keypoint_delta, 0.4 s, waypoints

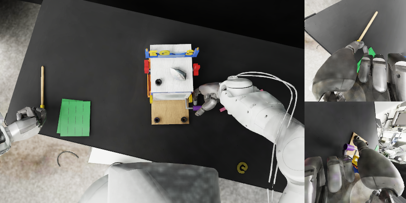R 178 971 121, -28 79 -54, 1 -56 -83, 39, tips -49 -71 199, -46 -119 199, -24 -78 96, -5 -82 91, 16 -87 80. L -445 957 116, -5 60 80, 100 0 6, 4, tips -39 88 190, -40 98 190, -25 77 99, -5 79 94, 14 83 85. Camera 1012, 0 99 15, 100 0 0

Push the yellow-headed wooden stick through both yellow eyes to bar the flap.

R513470510491504517489504507t500499500i500501500r500500500 L499500499506500500497501500t500500500i500500500
